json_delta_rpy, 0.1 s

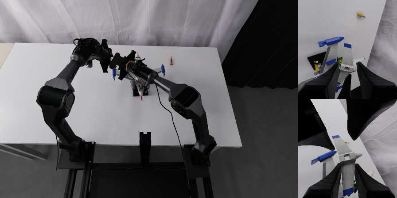R 434 113 205, 66 47 -58, 75 -44 50, 26. L 433 170 232, 46 -20 -86, 88 5 46, 34. Camera -191 -29 918, 49 -1 -87, 2 -100 2

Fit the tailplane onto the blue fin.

{"right": {"grip": 0.00}, "left": {"position": {"x": -0.3, "y": 1.8, "z": -0.1}}}
